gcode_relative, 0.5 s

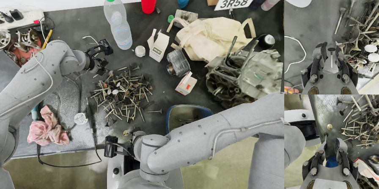R 226 24 115, 14 31 -94, 98 -15 10, 24. L 561 130 59, 13 -40 -91, -87 -48 8, 24. Camera 289 -30 755, 17 -1 -99, -10 -99 -1

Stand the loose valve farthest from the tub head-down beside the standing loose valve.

T1 G91 G1 X48.5 Y9.2 Z8.2 A-4.2 B-12.3 C3.5 S24.5
T2 G91 G1 X-11.9 Y-10.9 Z17.7 A5.1 B4.9 C11.3 S0.0
